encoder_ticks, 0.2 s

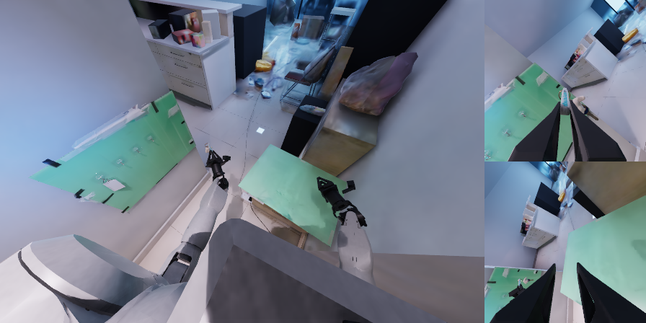R joints 10 -15 5 106 -72 -33 -9, 561 -157 293, 79 49 -36, 0 -60 -80, 34. L joints -14 3 9 -89 -40 10 -43, 494 459 268, 70 69 20, 56 -34 -76, 15. Torso joints -248. Base. Head 25 57. Camera 129 79 933, 49 23 -84, 43 -90 0
2166,1877,2101,3251,1230,1673,1945,34,1885,2081,2154,1036,1588,2160,1560,15,-248,0,0,2048,2334,2701

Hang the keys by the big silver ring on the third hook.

2166,1876,2099,3251,1230,1673,1945,35,1865,2080,2189,1003,1609,2184,1572,10,-248,0,0,2048,2334,2701
